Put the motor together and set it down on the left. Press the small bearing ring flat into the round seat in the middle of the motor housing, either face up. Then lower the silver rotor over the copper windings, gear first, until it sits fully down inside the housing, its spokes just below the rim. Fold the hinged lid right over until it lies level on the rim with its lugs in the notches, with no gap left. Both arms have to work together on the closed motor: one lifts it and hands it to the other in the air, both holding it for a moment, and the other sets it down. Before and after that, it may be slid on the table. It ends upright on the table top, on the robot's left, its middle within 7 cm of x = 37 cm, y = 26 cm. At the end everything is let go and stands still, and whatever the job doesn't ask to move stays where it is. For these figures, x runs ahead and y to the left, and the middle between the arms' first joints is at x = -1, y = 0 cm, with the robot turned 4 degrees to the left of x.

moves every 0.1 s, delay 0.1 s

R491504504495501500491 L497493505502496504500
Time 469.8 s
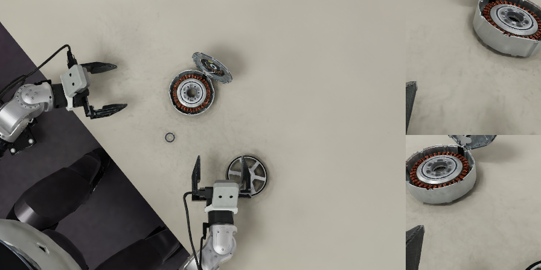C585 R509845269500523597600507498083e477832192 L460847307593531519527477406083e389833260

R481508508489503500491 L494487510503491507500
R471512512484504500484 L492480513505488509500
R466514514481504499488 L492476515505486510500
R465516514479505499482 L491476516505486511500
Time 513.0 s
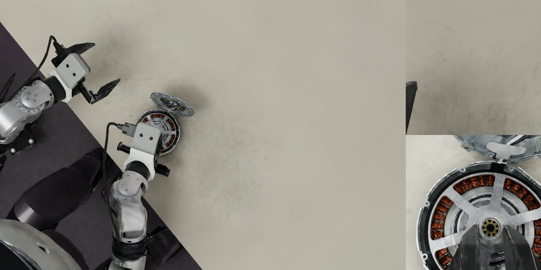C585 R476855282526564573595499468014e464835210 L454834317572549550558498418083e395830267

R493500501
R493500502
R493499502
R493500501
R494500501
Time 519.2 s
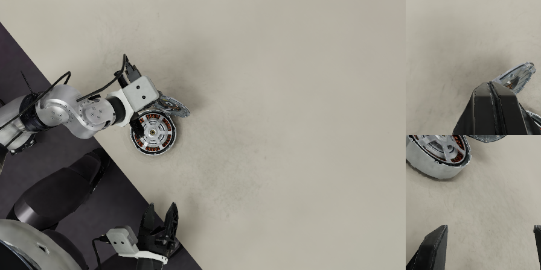C585 R481842246517525595575434504053e477812160 L483825300565569533548497412000e415807281

R492503498502494490500 L518513515499496506500
R490504498503492487500 L523519514498499507500
R491504498503492488500 L520516513499499506500
R490504498504491486506 L505522513501497505500
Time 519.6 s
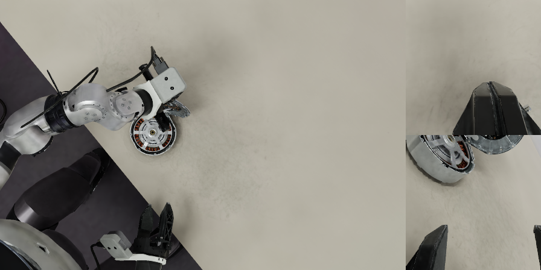C585 R479843245512519597565424507053e477812161 L492828303560574531550496413000e424800278

R488504497505490484506 L499525507501499503500
R486506497505488482505 L500515502
R485506497505487481500 L500506503
R485507497505487481500 L494501495
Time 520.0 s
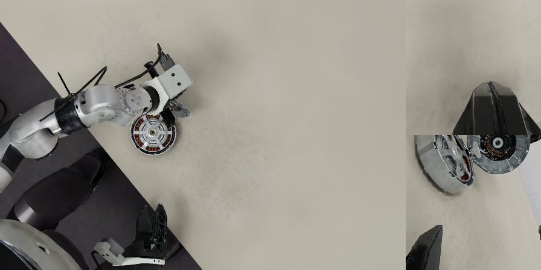C585 R476844245504511599548413508060e477813161 L493835305557576531552496414000e426800277

R485508496505487481500 L488500488
R485511497505487481500 L487497478501503500500
R486514498505487481500 L488494475501504499500
R486523500505488482500 L486494476502504499500
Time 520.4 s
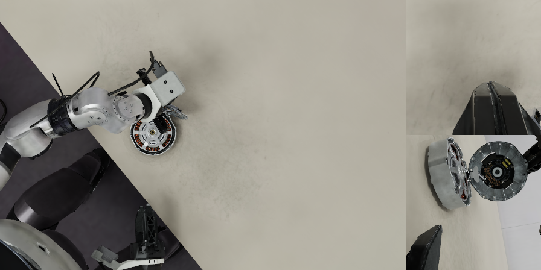C585 R472845245491504600525403506061e478815163 L488837302556577532552498415000e422805278

R487532502504488482500 L485495477502503498500
R488536502503490485500 L486498477502504498500
R490536501501491487500 L486501477501504498500
R493525498499495492500 L487506478502505498514
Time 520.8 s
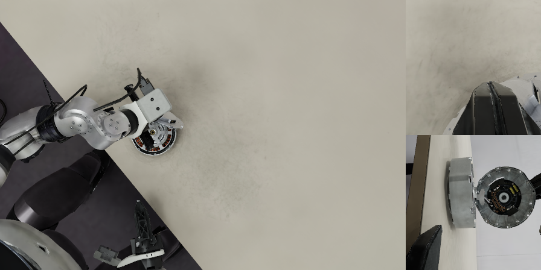C585 R469854247479499598505400500061e478822169 L482838294557576531550498413000e417813277

R496514497498497496500 L489509480502505497513
R498506497 L494506486502503497509
R498504498 L496506490503502497535e492514492
R498503498 L497507492504502496534
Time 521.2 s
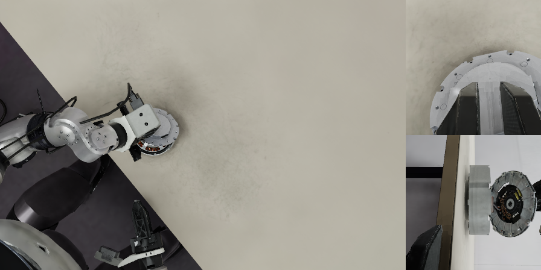C585 R468858247476501597500400501061e477824171 L478842288560575528546497411019e412819274

R498502498 L496508492504502496521
R499502499 L498504494504502496500
L498504494503502497532
L498505495503501497532
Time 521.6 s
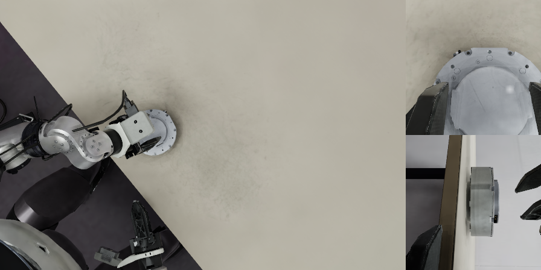C585 R467858247476501597500400501061e477824171 L477844286563572530546498411053e409823272

L498506495503501497519
L498506495503501497500
L498504496502501497500
L499502496
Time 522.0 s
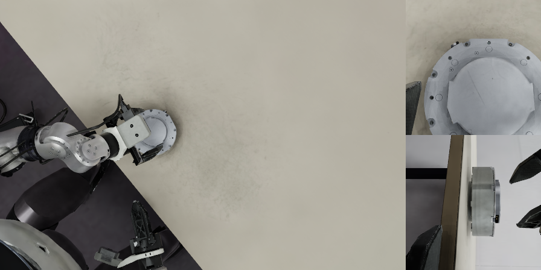C585 R467858247476502597500400502061e477824171 L476847285565569532546498411078e406825271

L501500497
L501500497
L500500497
L500500497
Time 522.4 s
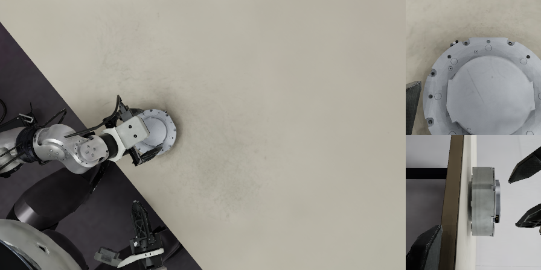C585 R467858247476502597500400502061e477824171 L476847285566568532545498411078e405826270

L500500497
hold
hold
hold
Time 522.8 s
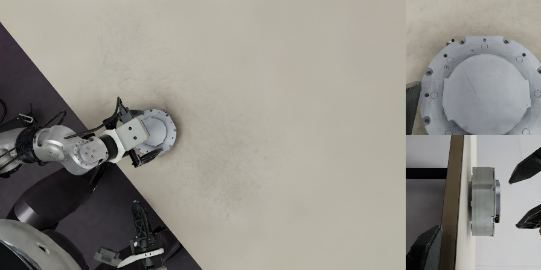C585 R467858247476502597500400502061e477824171 L476847284566568531545498411078e405826270

hold
L500506500
L501510501
L501512501
L500509503
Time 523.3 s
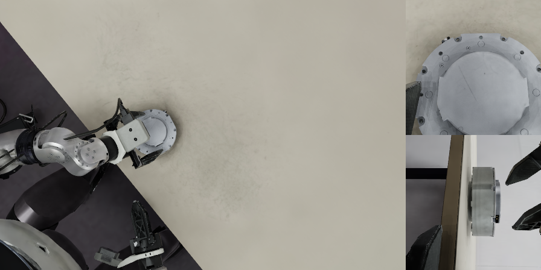C585 R467858247476502597500400502061e477824171 L476849284567568531544498410078e404827270

L499508503
L499508503
L499510502
L499510502
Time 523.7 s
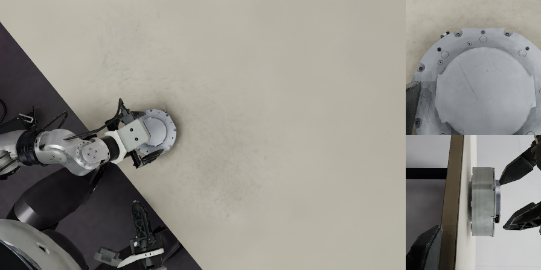C585 R467858247476502597500400502061e477824171 L476851284567568531544498410078e404827270

L499509503
L499506502
L499503502
L498503502
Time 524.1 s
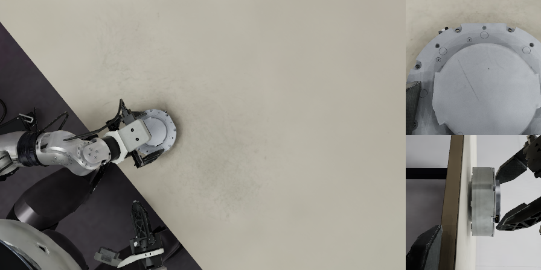C585 R467858247476502597500400502061e477824171 L476853284567567532544498410078e403827269

L498503501
L498503501
L498503502
L498503502
L498503501
L498503501
L498503501
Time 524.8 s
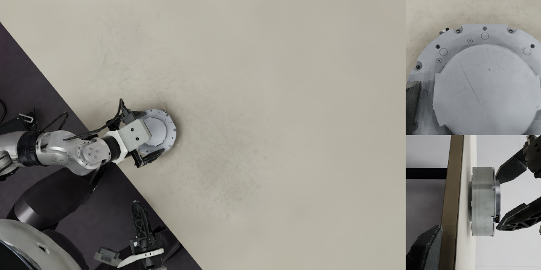C585 R467858247476502597500400502061e477824171 L477853284567567532545498411078e403827269

L498502501
L499502500
L499502500
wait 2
L499501499500500501467
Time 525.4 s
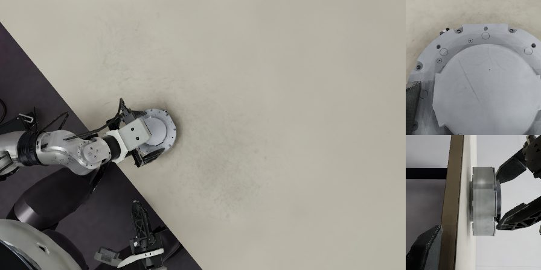C585 R467858247476502597500400502061e477824171 L477853285567567532545498411078e403827269

L499501499500500501467
L500501497499501500480
L500502498499501500487
L500501498499501500487
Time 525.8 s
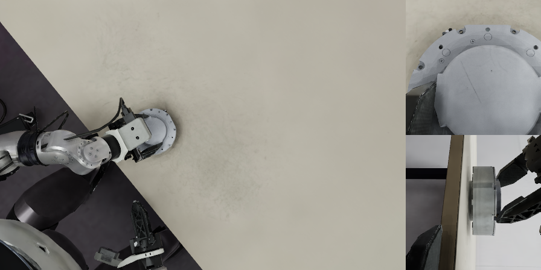C585 R467858247476502597500400502061e477824171 L476853285566567532545498411059e403827269

L499501499500500501487
L494501491500505500490
L488501484500510499490
L482501474501515498490
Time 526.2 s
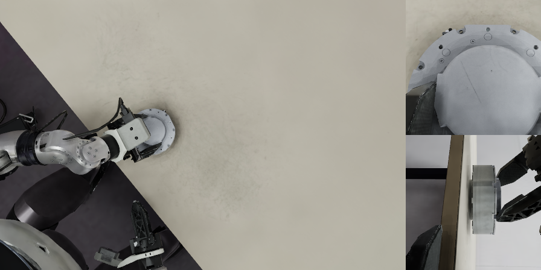C585 R467858247476502597500400502061e477824171 L475853285567567531543499410059e402827270

L482500470500517497490
L489500475500514497490
L491500477499512498490
L492500478499511498490
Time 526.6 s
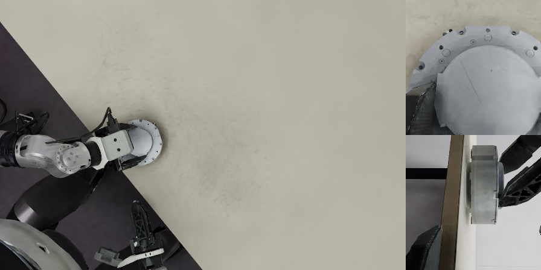C585 R467858247476502597500400502061e477824171 L469853278573565522530500405059e393826270

L491500478499511498490
L492499481499510498490
L495499485499508498490
L496500487499506499490
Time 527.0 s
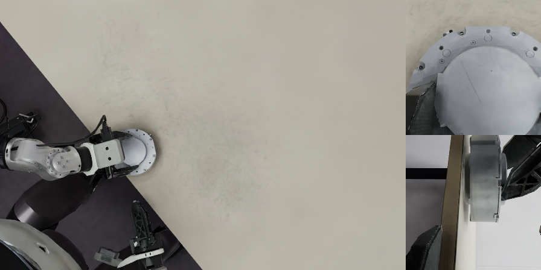C585 R467858247476502597500400502061e477824171 L466853274576564515520499402059e388825270

L496500487499506499490
L495500487499506499490
L495500487499507499490
L495500487499506499490
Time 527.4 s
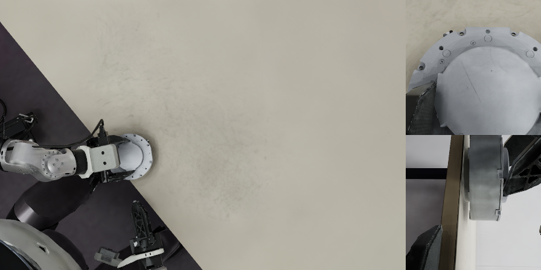C585 R467858247476502597500400502061e477824171 L465853271577563511515499401059e386825270

L497500490499504499490
L499500492499503499490
L499500494
L499500494
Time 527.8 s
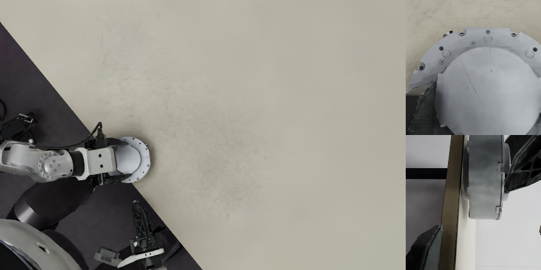C585 R467858247476502597500400502061e477824171 L464853270578562509512500401059e384824270

L499500494
L500500494
L500500495
L500500496
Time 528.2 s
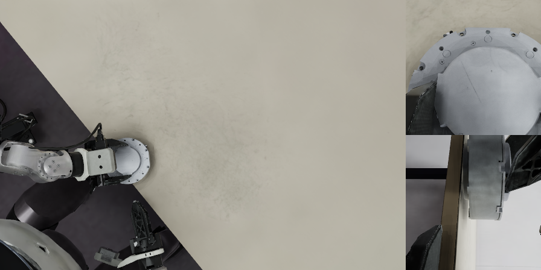C585 R467858247476502597500400502061e477824171 L464853269578562508511499401059e384824270

L500500497
L500500497
hold
hold
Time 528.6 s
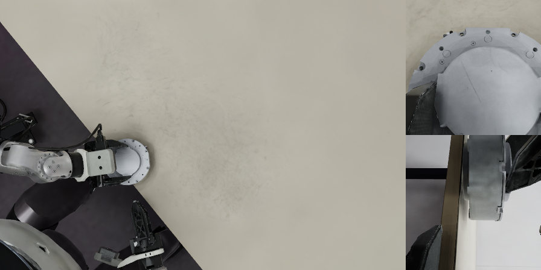C585 R467858247476502597500400502061e477824171 L464853269578562507510499401059e384824270

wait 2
L500500499500500500520
L500500500500500500520
L500500502501499500514
L499501506
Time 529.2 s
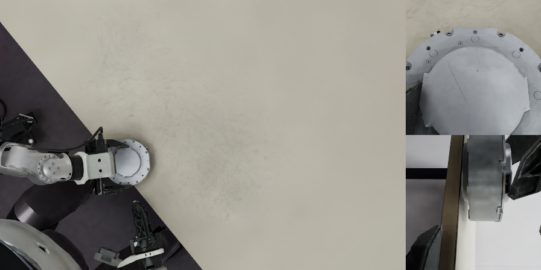C585 R467858247476502597500400502061e477824171 L464853266578562504508497400076e384824270

L499501507502498501500
L499501507
L499501507
L496490507502498501500
L492479507503498501500
L488473509508501497500
